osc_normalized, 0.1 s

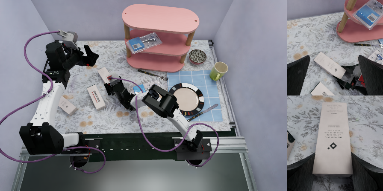R 384 164 24, 82 53 -20, 54 -84 0, 55. L 397 235 290, 87 -42 -26, -37 -90 21, 91. Camera -186 -13 970, 46 -3 -89, -2 -100 2

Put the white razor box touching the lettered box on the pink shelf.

[-0.003, -0.003, 0.039, -0.001, 0.002, 0.011, -0.10, 0.000, 0.000, 0.000, 0.000, 0.000, 0.000, -1.00]
